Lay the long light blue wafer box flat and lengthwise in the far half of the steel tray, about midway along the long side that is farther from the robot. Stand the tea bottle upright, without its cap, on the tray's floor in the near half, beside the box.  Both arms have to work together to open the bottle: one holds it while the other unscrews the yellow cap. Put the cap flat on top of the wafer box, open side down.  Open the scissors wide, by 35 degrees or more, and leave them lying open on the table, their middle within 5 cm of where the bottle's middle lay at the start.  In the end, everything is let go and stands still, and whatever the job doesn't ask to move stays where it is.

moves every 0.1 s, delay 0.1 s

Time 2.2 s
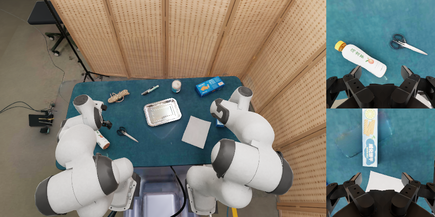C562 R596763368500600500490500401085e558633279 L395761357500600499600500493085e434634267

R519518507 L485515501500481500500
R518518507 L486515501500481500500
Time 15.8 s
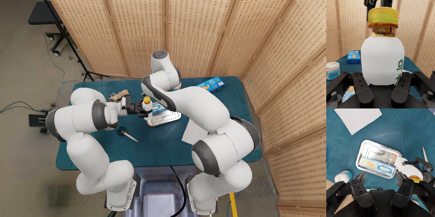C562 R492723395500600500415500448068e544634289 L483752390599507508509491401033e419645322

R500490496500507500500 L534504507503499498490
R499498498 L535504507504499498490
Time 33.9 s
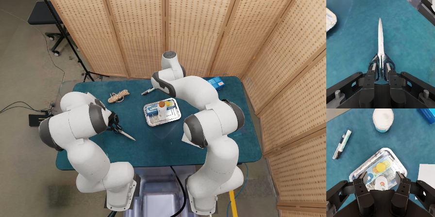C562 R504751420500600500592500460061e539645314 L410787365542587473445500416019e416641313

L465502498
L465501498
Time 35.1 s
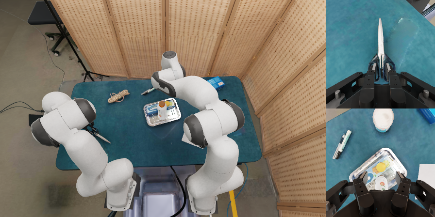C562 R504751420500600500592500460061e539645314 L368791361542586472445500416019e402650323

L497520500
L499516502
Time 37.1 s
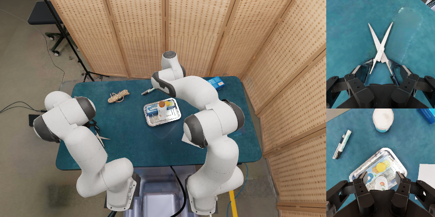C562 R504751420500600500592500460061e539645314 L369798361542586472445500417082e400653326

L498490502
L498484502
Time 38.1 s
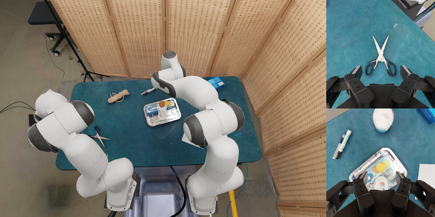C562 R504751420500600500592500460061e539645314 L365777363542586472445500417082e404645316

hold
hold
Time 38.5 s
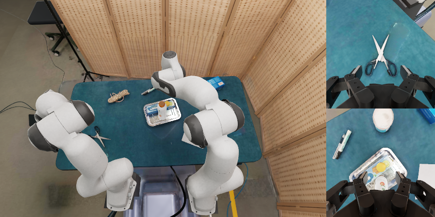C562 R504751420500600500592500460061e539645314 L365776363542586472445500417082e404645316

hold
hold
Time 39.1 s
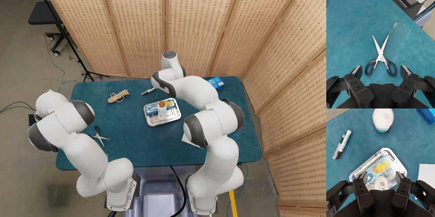C562 R504751420500600500592500460061e539645314 L365776363542586472445500417082e404645316

hold
hold
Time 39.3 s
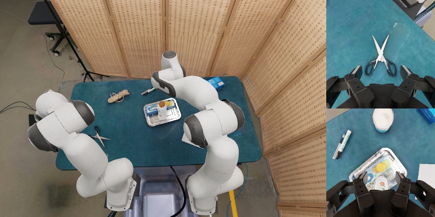C562 R504751420500600500592500460061e539645314 L365776363542586472445500417082e404645316

hold
hold
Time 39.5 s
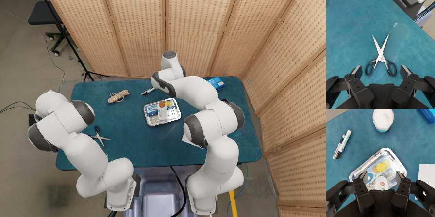C562 R504751420500600500592500460061e539645314 L365776363542586472445500417082e404645316

done
